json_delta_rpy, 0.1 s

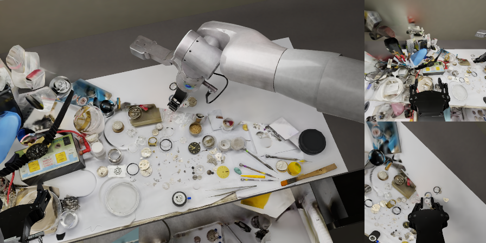R 575 -74 15, 18 10 -98, 49 -87 0, 27. L 460 311 159, 81 -10 -58, -14 -99 -3, 70. Camera 194 105 847, 36 -18 -92, -45 -90 0

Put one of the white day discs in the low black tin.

{"right": {"position": {"x": 0.0, "y": -0.1, "z": -1.2}, "grip": 0.37}}
